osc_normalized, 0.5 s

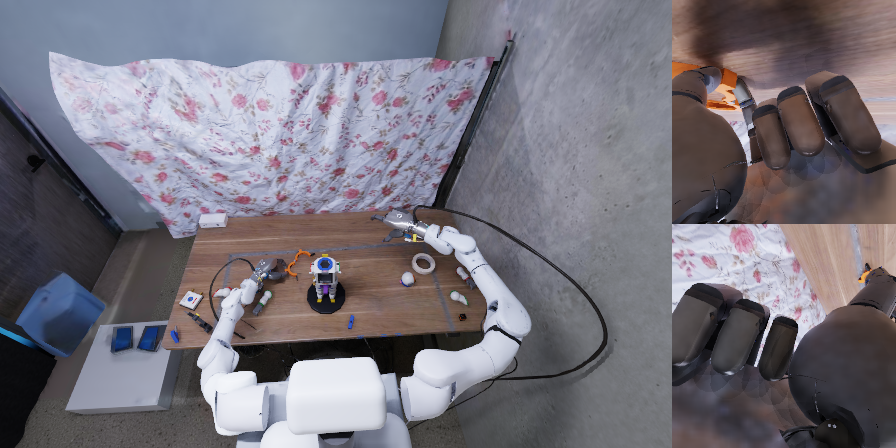R 657 -230 329, 41 30 -86, -77 -39 -50, 89, tips -57 -105 237, -61 -211 242, -20 -140 138, -1 -142 133, 16 -149 128. L 668 210 10, 13 -48 -87, 97 24 1, 11, tips -79 151 210, -80 176 215, -43 152 124, -25 150 119, -8 162 111. Camera -118 13 1284, 65 -4 -76, -6 -100 1

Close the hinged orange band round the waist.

[0.000, 0.000, 0.000, 0.000, 0.000, 0.000, -0.95, 0.000, 0.000, 0.000, 0.000, 0.000, 0.000, 0.000, 0.000, 0.000, 0.000, 0.000, 0.000, 0.000, 0.000, 0.000, -0.033, -0.033, 0.269, 0.003, -0.002, -0.052, 1.00, 0.000, 0.000, 0.000, 0.000, 0.000, 0.000, 0.000, 0.000, 0.000, 0.000, 0.000, 0.000, 0.000, 0.000, 0.000]
